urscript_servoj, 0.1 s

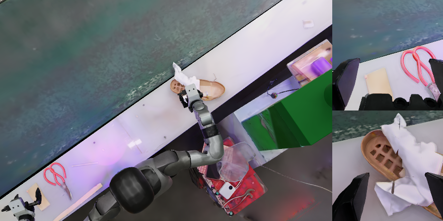R joints 32 -61 -44 -11 74 53 2, 194 -393 77, 66 -14 -74, -24 -97 -2, 65. L joints 19 77 45 25 -40 26 -67, 232 406 143, 76 -27 -60, -33 -95 1, 81. Camera 9 -138 1468, 13 -9 -99, -59 -81 0
servoj([0.5660, -1.0694, -0.7647, -0.1909, 1.2973, 0.9188, 0.0387]) # right
rq_move(53) # right
servoj([0.3300, 1.3468, 0.7814, 0.4339, -0.7047, 0.4603, -1.1722]) # left
rq_move(0) # left

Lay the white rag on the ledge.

servoj([0.5572, -1.0696, -0.7904, -0.1209, 1.2613, 0.8900, 0.0538]) # right
rq_move(52) # right
